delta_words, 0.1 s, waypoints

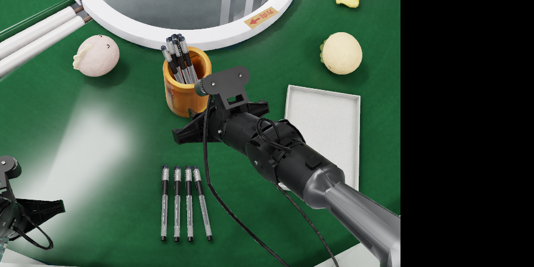R 19 684 391, -42 65 63, -89 -15 -43, 40. L -294 774 221, -12 97 23, -95 -5 -29, 9. Camera 850, 2 89 45, 100 -2 0

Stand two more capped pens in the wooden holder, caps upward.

R left 7 down 37 near 39 tipnear 19 cw 5 tipright 3 open 1 L right 0 cw 1 open 1
